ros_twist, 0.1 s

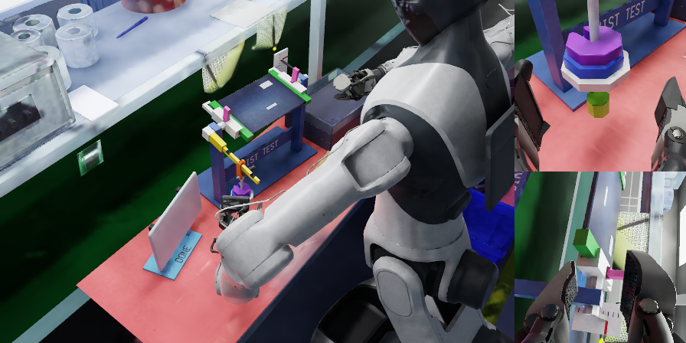R 331 -137 319, 46 88 -14, 6 13 99, 34. L 320 275 167, 67 -74 -2, -74 -67 -2, 86. Camera -311 890 1140, 49 -52 -69, -73 -69 0

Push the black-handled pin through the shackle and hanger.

right_twist: {linear: {x: 0.000, y: 0.000, z: 0.000}, angular: {x: 0.00, y: 0.00, z: 0.00}}
right_gripper: {position: 0.034}
left_twist: {linear: {x: -0.003, y: -0.003, z: -0.004}, angular: {x: 0.00, y: 0.00, z: 0.00}}
left_gripper: {position: 0.086}
